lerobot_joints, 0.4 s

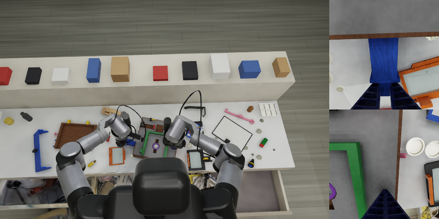R joints -55 -34 51 -93 -58 93 -17, 342 -99 68, 1 2 -100, -22 -98 -2, 2. L joints -63 45 -70 -76 69 71 144, 406 192 24, -1 0 -100, -97 23 1, 16. Camera -1 -26 1341, 42 -2 -91, -4 -100 1
{"right_j1.pos": -55.1, "right_j2.pos": -33.9, "right_j3.pos": 51.2, "right_j4.pos": -92.8, "right_j5.pos": -58.0, "right_j6.pos": 92.8, "right_j7.pos": -17.4, "right_grip.pos": 2, "left_j1.pos": -63.4, "left_j2.pos": 44.6, "left_j3.pos": -70.4, "left_j4.pos": -76.5, "left_j5.pos": 69.1, "left_j6.pos": 71.0, "left_j7.pos": 144.1, "left_grip.pos": 15}

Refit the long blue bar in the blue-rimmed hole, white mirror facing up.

{"right_j1.pos": -55.0, "right_j2.pos": -33.9, "right_j3.pos": 51.5, "right_j4.pos": -92.8, "right_j5.pos": -57.8, "right_j6.pos": 93.0, "right_j7.pos": -17.3, "right_grip.pos": 3, "left_j1.pos": -63.1, "left_j2.pos": 46.2, "left_j3.pos": -70.6, "left_j4.pos": -75.3, "left_j5.pos": 70.3, "left_j6.pos": 69.7, "left_j7.pos": 146.9, "left_grip.pos": 0}
